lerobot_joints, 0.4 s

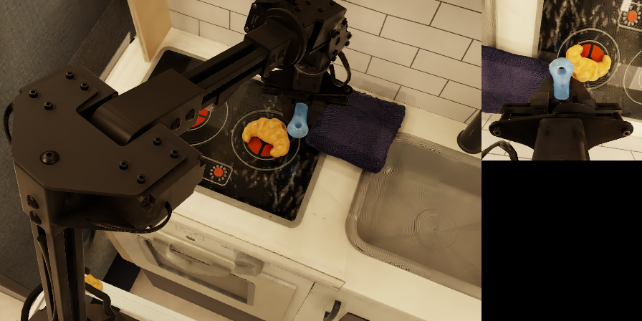R joints -15 19 4 2 64 -28, 344 -90 68, 3 1 -100, -21 98 0, 18. Camera 19 -153 565, 41 18 -89, 40 -92 0
{"j1.pos": -15.0, "j2.pos": 19.2, "j3.pos": 4.0, "j4.pos": 2.1, "j5.pos": 64.4, "j6.pos": -28.3, "grip.pos": 33}

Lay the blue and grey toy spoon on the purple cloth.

{"j1.pos": -21.7, "j2.pos": 27.5, "j3.pos": -9.0, "j4.pos": 1.5, "j5.pos": 69.8, "j6.pos": -27.1, "grip.pos": 0}
